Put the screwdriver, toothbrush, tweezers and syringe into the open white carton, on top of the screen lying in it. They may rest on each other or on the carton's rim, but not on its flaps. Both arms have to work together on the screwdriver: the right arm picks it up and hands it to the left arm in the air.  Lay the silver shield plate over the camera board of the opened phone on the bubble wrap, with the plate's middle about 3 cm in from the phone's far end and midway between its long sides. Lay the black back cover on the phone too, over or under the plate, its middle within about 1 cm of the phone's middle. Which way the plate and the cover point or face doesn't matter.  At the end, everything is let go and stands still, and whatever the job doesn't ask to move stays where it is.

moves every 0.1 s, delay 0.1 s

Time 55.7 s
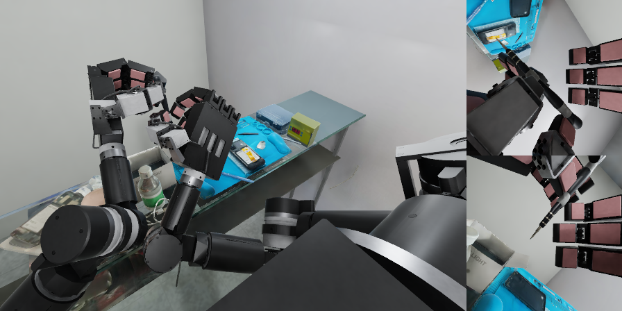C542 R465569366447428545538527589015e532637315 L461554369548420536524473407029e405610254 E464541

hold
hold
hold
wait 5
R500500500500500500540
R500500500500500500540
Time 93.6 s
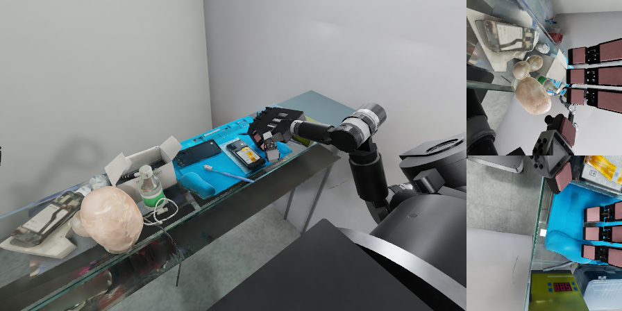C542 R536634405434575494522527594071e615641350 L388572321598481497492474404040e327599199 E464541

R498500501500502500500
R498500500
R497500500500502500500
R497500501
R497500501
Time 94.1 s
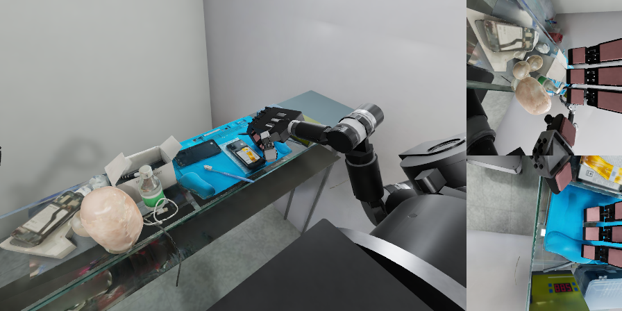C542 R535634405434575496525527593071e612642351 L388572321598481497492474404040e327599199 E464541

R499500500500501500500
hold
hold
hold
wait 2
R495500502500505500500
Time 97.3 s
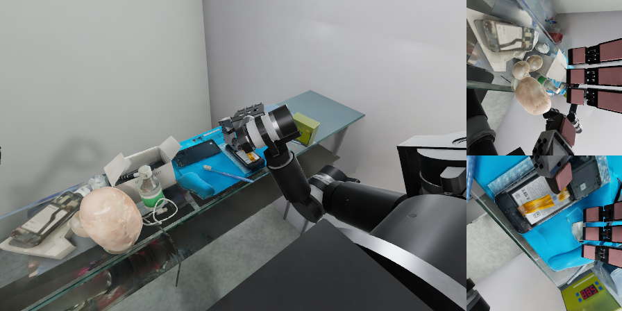C542 R516634416448575541581526553071e559638351 L388572321598481497492474404040e327599199 E464541

R497500501500502500500
R498500501
R498500501500502500500
R498500501
R497500501500502500500
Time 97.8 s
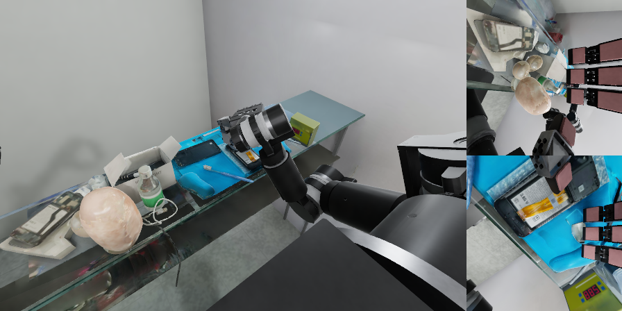C542 R515634416450575543583526550071e556637350 L388572321598481497492474404040e327599199 E464541

R497500501500503500500e491499494
R497500501e491499494
R497500501499502500500
R498500501
hold
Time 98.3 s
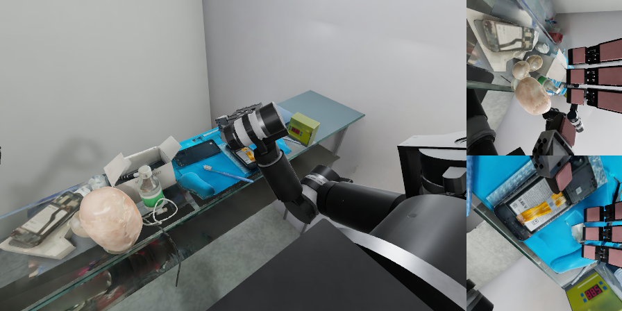C542 R514634417452575545585526546071e553636349 L388572321598481497492474404040e327599199 E464541

hold
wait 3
R501494501500497500500
R502488502500494500500
R502490502501495501500
R501496501
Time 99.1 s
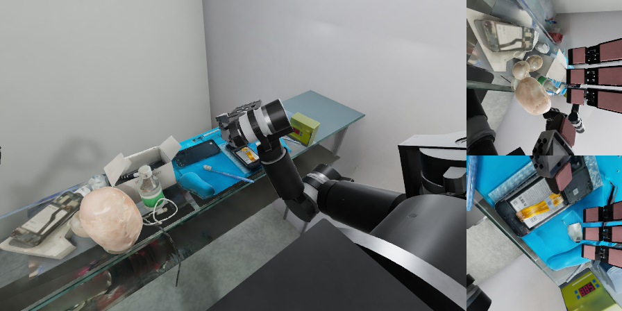C542 R514631418450575542582526551071e554635350 L388572321598481497492474404040e327599199 E464541

hold
hold
hold
R506500502500493500500
R511501504501485500500
R509501503501491500500
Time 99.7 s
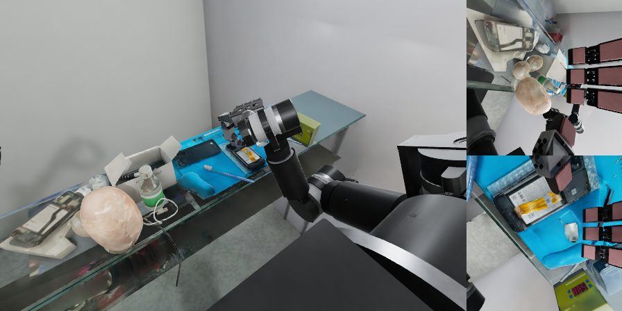C542 R516631418445575538577526559071e558637351 L388572321598481497492474404040e327599199 E464541

R510501503500492500500
R512500504501485500500
R509501503501491500500
R510501503500492500500
R511500503501485500500
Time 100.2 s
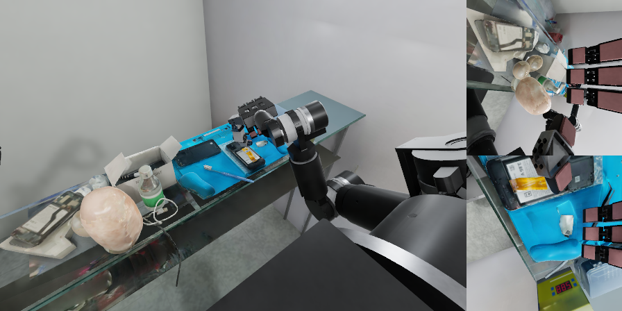C542 R521631420439574527564525573071e572641352 L388572321598481497492474404040e327599199 E464541

R510501503501492500500
R510502503500492500500
R511501504501485500500
R510501504501491500500
R511501503500491500500
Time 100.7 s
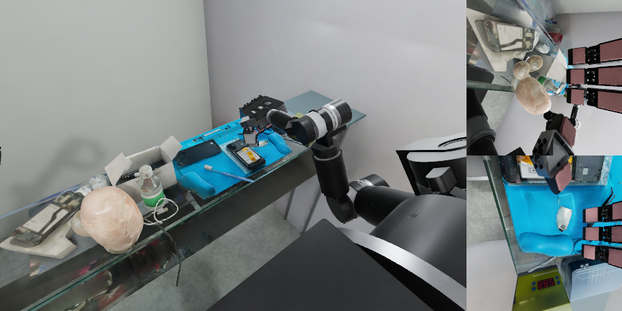C542 R526631421434574514546524586071e589642354 L388572321598481497492474404040e327599199 E464541

R512500503501485500500
R510501503500492500500
R510502504500492500500
R511500504501486500500
R510501503500492500500
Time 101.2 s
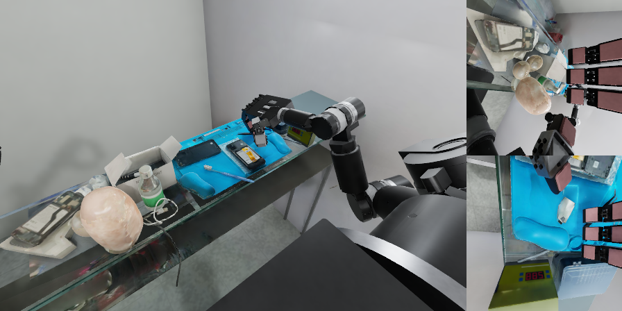C542 R530631422433574500526523594071e604641354 L388572321598481497492474404040e327599199 E464541

R509501503500492500500
R510501503501488500500
R510502504500490500500
R509502503500491500500
R508500502501491500500
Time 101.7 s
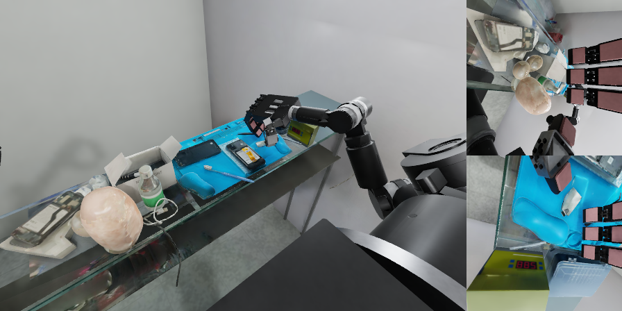C542 R535631424434574488507522597071e618638353 L388572321598481497492474404040e327599199 E464541

R508501502500492500500
R507501503500493500500
R506501502500494500500
R506501501500494500500
R505500502500494500500
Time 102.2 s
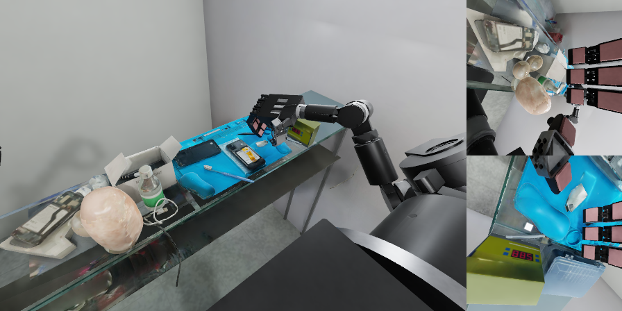C542 R538631425436574480493521598071e626635353 L388572321598481497492474404040e327599199 E464541

R504500502500495500500
R504500501500496500500
R504501501500496500500
R503501501500497500500
R502500501499497500500
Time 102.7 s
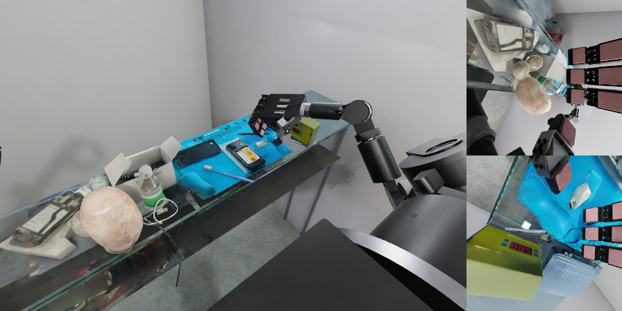C542 R540632426438575474484520597071e628634353 L388572321598481497492474404040e327599199 E464541

R502500501500497500500
R502500501500498501500
R503501500500497500500
R503500501
R502500501500498500500
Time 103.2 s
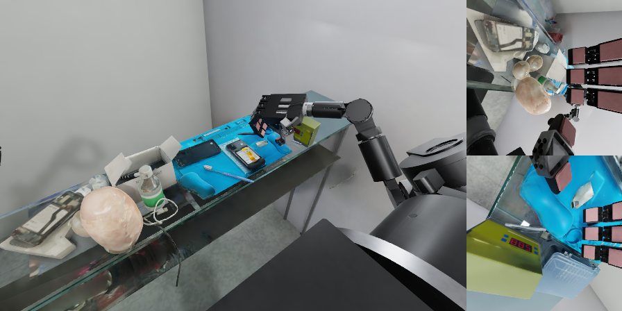C542 R542632426440574471479520596071e629633353 L388572321598481497492474404040e327599199 E464541

R502500501500497500500
R502500501500497500500
R502500501500497501500
R502500500500497501500
R502500500500497500500
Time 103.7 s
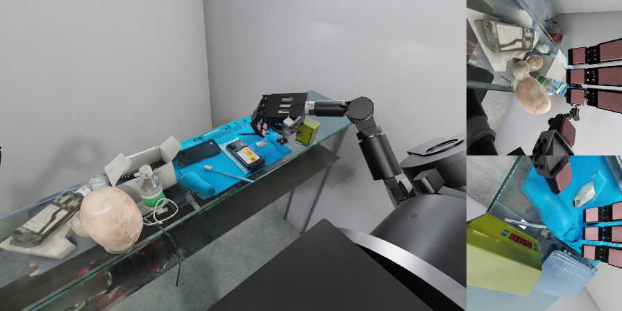C542 R543632426441574468473519594071e629633353 L388572321598481497492474404040e327599199 E464541

R502500501
hold
hold
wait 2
R499506500
R498512501
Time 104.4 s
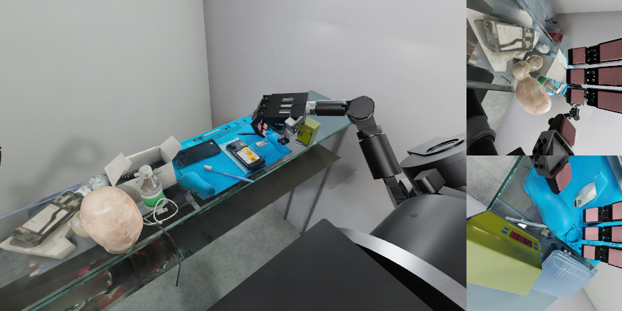C542 R543632427442574467471519594071e629633353 L388572321598481497492474404040e327599199 E464541

R498510500
R500503493499504500500
R502501488499509500500
R503501487501510499500
R503501487501509499500
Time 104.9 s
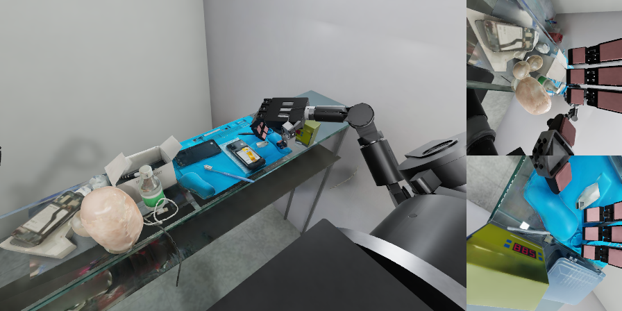C542 R543635424439574472480520596071e631635349 L388572321598481497492474404040e327599199 E464541

R502501491500506500500
R502501493500505500500
R502501492500506500500
R501501491501506500500
R501501494500504499500
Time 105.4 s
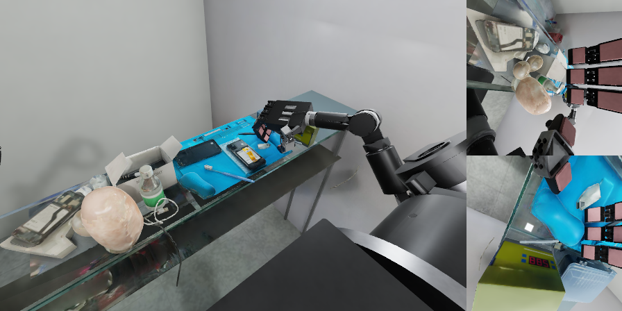C542 R544635419436574480493520598071e633636345 L388572321598481497492474404040e327599199 E464541

R500501495500504499500
R500500494500505500500
R500500494500505500500
R500500495500504500500
R500500495500504500500
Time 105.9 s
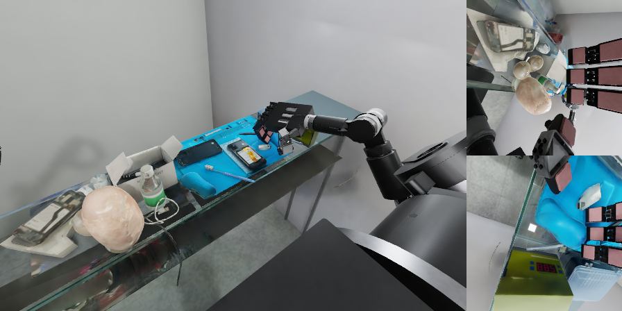C542 R544635416435574486501520598071e632638343 L388572321598481497492474404040e327599199 E464541

R500500495500504500500
R499500495501504500500
R500501496500503500500
R500501496500503500500
R500500497
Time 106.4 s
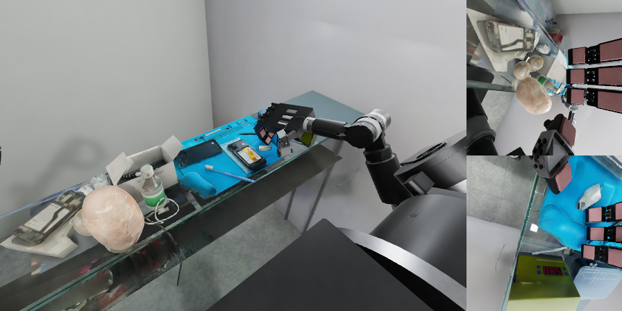C542 R544635414434574491508520598071e630640341 L388572321598481497492474404040e327599199 E464541

R500500497500502500500
R500500498
R500500498500502500500
R500500497
R500500497500502500500
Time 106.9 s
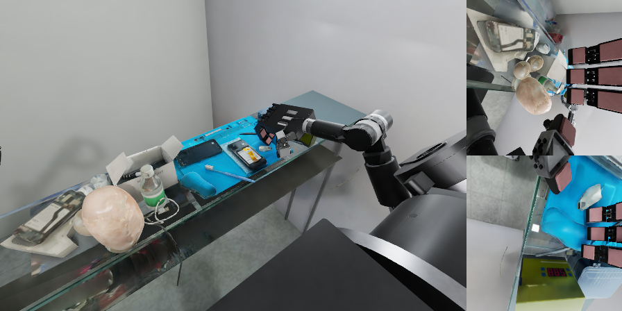C542 R544635412433574493512520597071e628641341 L388572321598481497492474404040e327599199 E464541

R500501497
R500501497500502500500
R500500498500503500500
R500500498
R500500497500502500500
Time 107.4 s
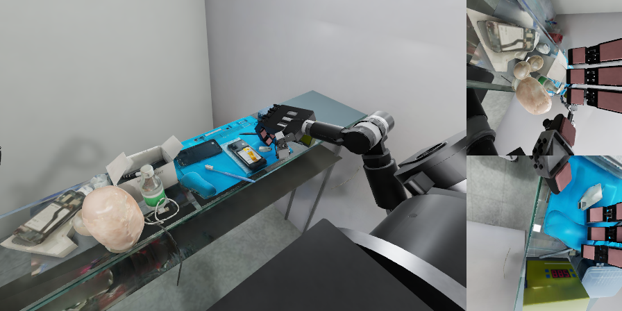C542 R544635411433574496516520597071e627642340 L388572321598481497492474404040e327599199 E464541

R500500497
hold
hold
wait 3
R498500495500507500500
R497501489500512500500
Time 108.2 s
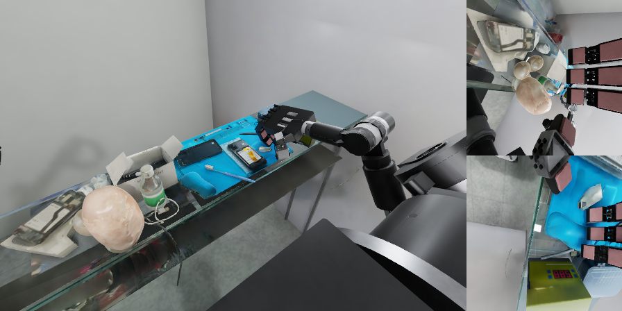C542 R544635410433574499520520596071e624644340 L388572321598481497492474404040e327599199 E464541

R495499487500512500500
R495499488500513500500
R493500490500512500500
R495499492500506500500
R496498488500507501500e434502417 L500498500
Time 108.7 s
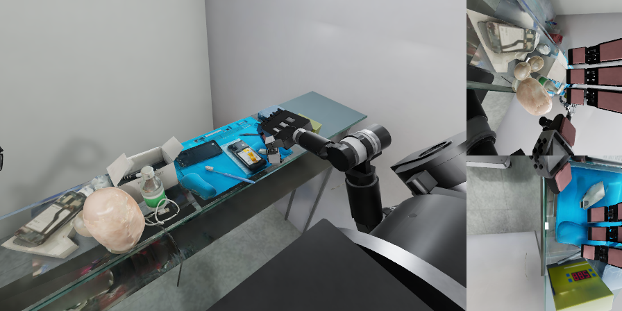C541 R541634404435575514541519589071e604648334 L387571320598482497492474404040e327598199 E464541

R501494495500504500500e442502436
R499495494496498503500e481495488 L500502500
R502490502500496501500e505495513 L500507500
R499493505500492500500 L500507500
R495498505500487500500 L500505500
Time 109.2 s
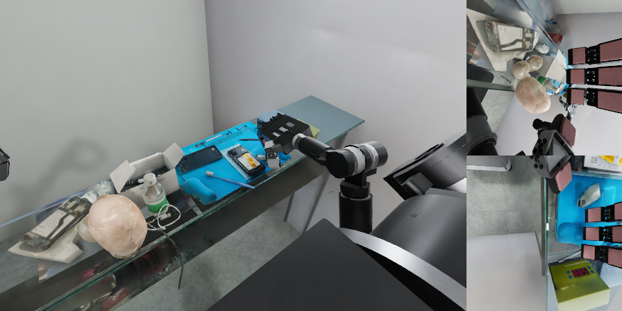C542 R539639402434574512538520590071e590656318 L386579319598481497492474404040e327604196 E464541

R499500504500492499500 L500503500
R500501503500493499500 L500502500
R496499504500489500500
R498500504500491500500
R497500504500492500500
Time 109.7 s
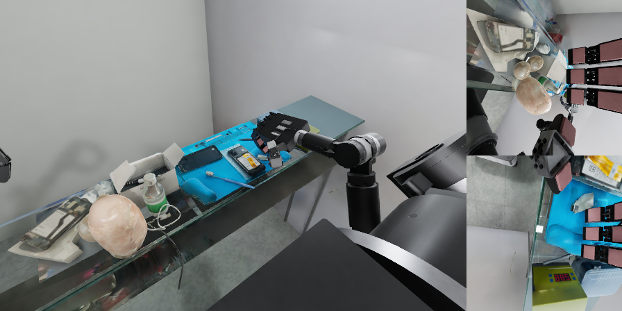C542 R537639404433574499520520596071e600654325 L386580319598481497492474404040e328605196 E464541

R497500503500492500500
R497499503500492500500
R498500503500494500500
R498500503500495500500
R498500502500494500500e512495507
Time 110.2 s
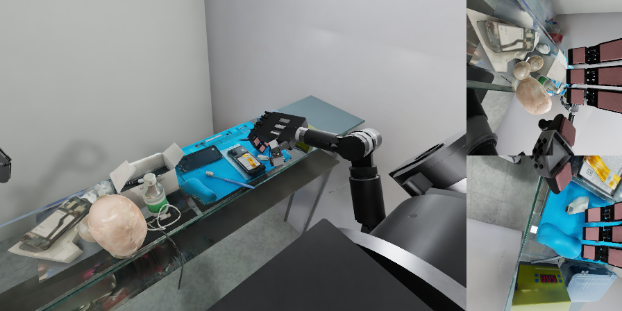C542 R535639406434574490507520598071e606652329 L386580319598481497492474404040e328605196 E464541

R498499502500494500500e512495507
R499500502500495500500
R499500502500496500500
R499500502500496500500
hold
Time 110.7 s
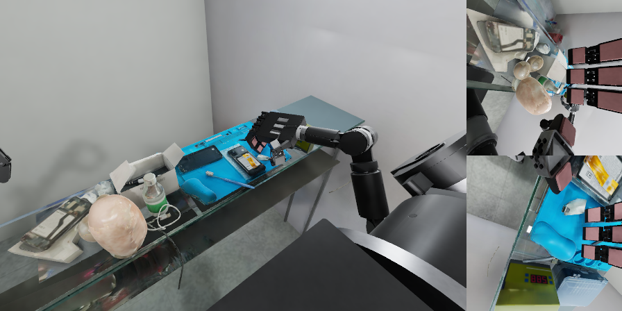C542 R534640407435574483497520598071e610650332 L386580319598481497492474404040e328605196 E464541

R499500501500497500500
R498499501500496500500
R498499502500496500500
R498500502500496500500
R499500501500496500500
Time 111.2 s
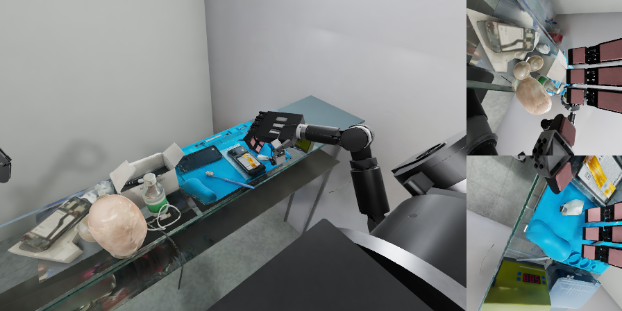C542 R533640407436574479490520598071e611649333 L386580319598481497492474404040e328605196 E464541

R499499501500496500500
R498499502500496500500
R499500502
hold
hold
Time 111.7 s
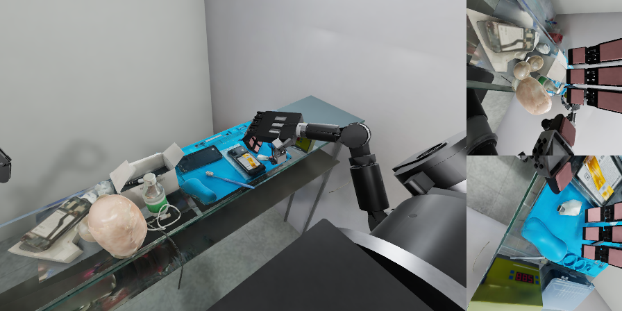C542 R533640408438574475484520597071e612648336 L386580319598481497492474404040e328605196 E464541

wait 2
R500502505500495500500
R500506510500490500500
R500504507499493500500
R500504502
R501505501
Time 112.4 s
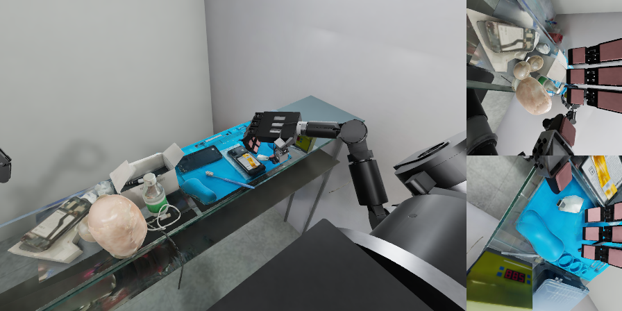C542 R533641410441574469475520595071e613647337 L386580319598481497492474404040e328605196 E464541

R504504496500503501500
R507502491500505502500
R508502489500505502500
R508502490500505502500
R508501491501505503500
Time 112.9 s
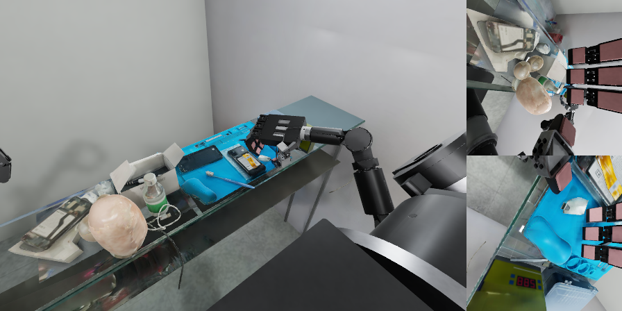C542 R536643407437573473481519596071e616649330 L386580319598481497492474404040e328605196 E464541

R509501490500506503500
R508502490500506502500
R508502491501505502500
R505501494
R504501494499503500500
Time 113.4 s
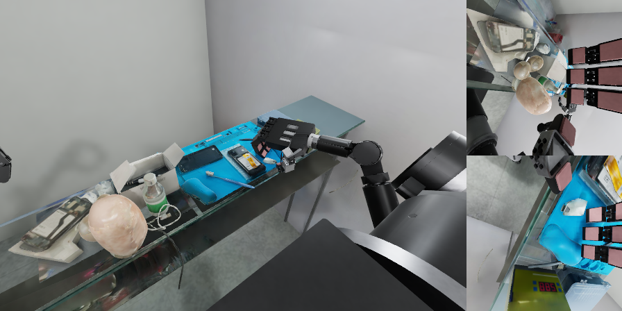C542 R540643403431570481490517598071e618652319 L386580319598481497492474404040e328605196 E464541

R505500493499504500500
R506500493500504500500
R504500495
R503500496500502500500
R504499495500503500500
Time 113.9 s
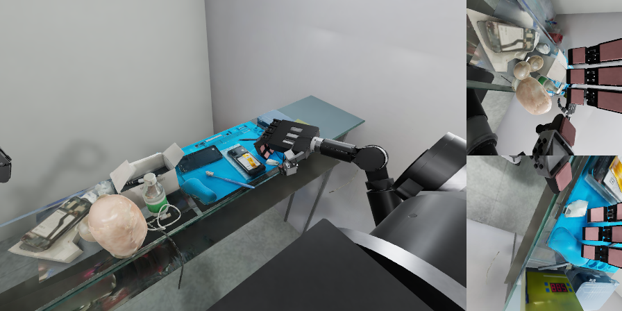C542 R542644400430570484496518598071e619653314 L386580319598481497492474404040e328605196 E464541

R504500494500503500500
R504500495500503500500
R503500497
R503500497500502500500e505498496
R503500496
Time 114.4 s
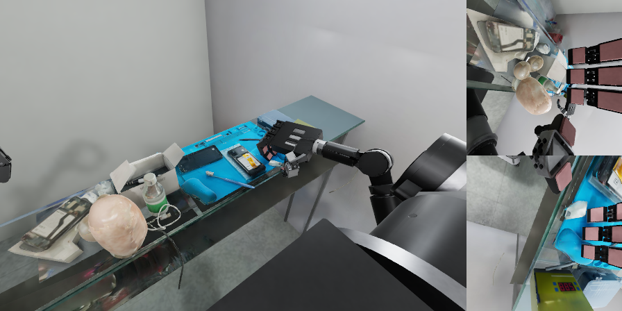C542 R544644397429569488501518598071e619653310 L386580319598481497492474404040e328605196 E464541

R503500496500502500500
R502500497
R502500497500501500500
R502499498500502499500
R502499498
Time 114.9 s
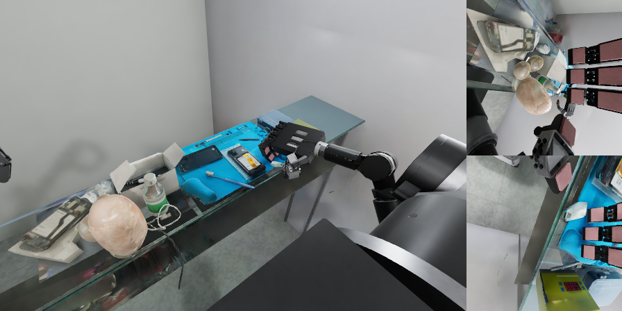C542 R545644396429569490504518598071e620653308 L386580319598481497492474404040e328605196 E464541

R502499498
R502500498500501500500
R498498502
R495496505
R497496503
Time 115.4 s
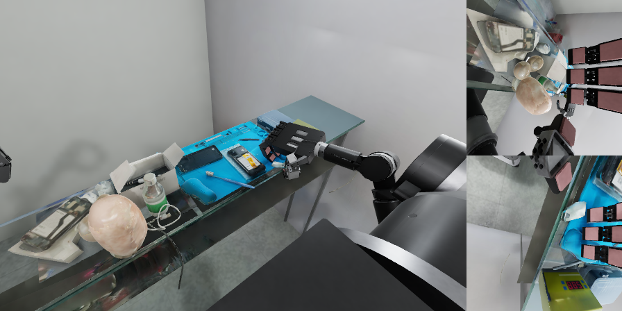C542 R545643396429570491506518598071e619653308 L386580319598481497492474404040e328605196 E464541

R499498501
hold
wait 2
R502502501
R503503502
R503503501
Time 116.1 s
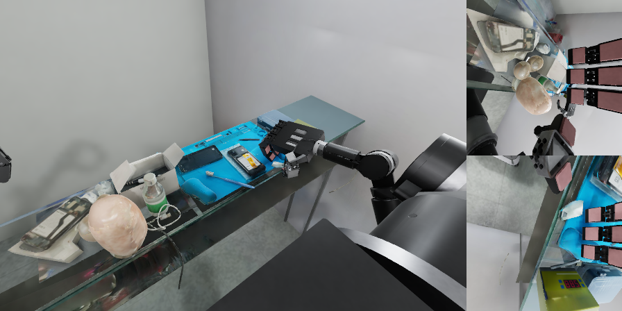C542 R545643397429570491505518598071e618653309 L386580319598481497492474404040e328605196 E464541

R503501499
R503500497500501500500
R502500496
R502500497500502500500
R502500497
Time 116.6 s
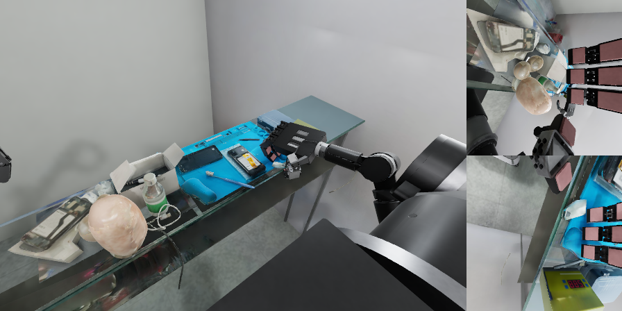C542 R546644396429570492507518598071e619653307 L386580319598481497492474404040e328605196 E464541

R502500497
R501500498
R501500498500501500500
R501500498
R498497501
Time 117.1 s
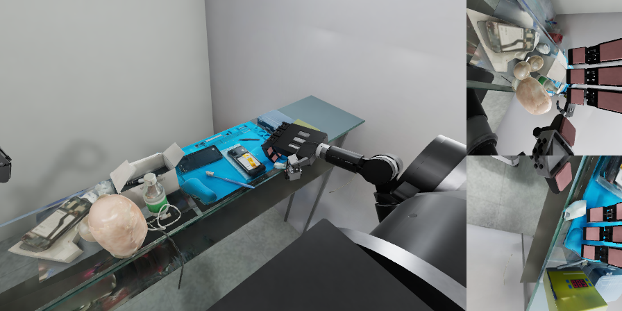C542 R547644394429570494509518598071e619653305 L386580319598481497492474404040e328605196 E464541

R495495504
R496496504
R499499502
hold
hold
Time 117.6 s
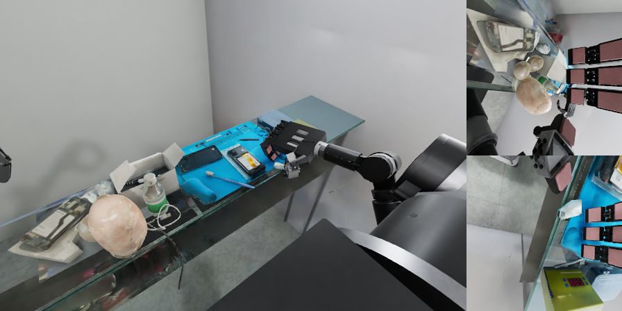C542 R546643396429570494509518598071e618653307 L386580319598481497492474404040e328605196 E464541

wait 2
R501500502502494504500
R502502503504488508500
R504506503503487509500
R504505503502487509500
R503504503502487508500
R502503504503487509500
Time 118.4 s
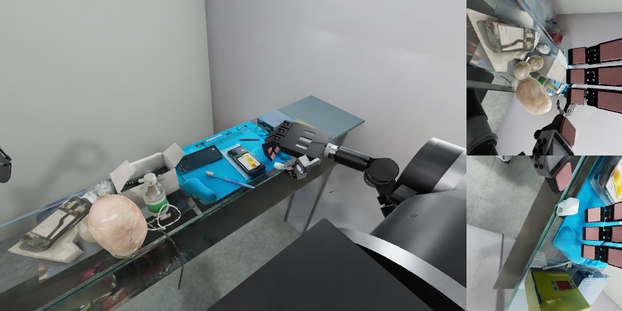C542 R547644398422560482484509598071e629650303 L386580319598481497492474404040e328605196 E464541

R502502505503487510500
R502502505503486510500
R502502505504486509500
R503502506504487509500
R502500504502493505500
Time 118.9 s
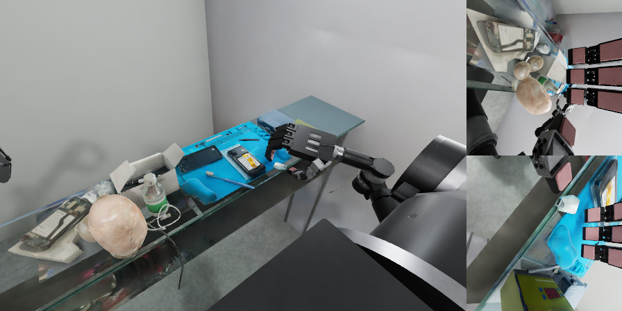C542 R548645400420549465458497591071e625651309 L386580319598481497492474404040e328605196 E464541

R501500503501493505500
R501502503503490506500
R501501504502493505500
R501500504502493505500
R502501504503491505500
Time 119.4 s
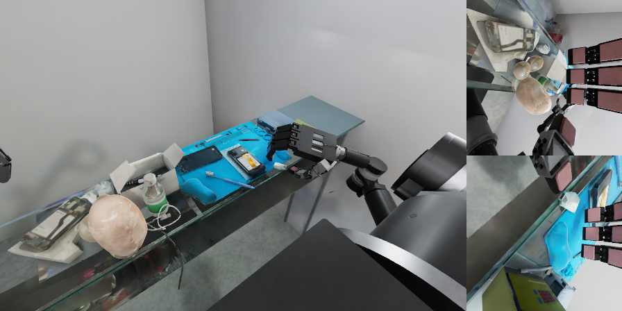C542 R549646401422543455446488583071e622650318 L386580319598481497492474404040e328605196 E464541

R502500504502492505500
R501500503501495504500
R499501502
R499501501
R499502500
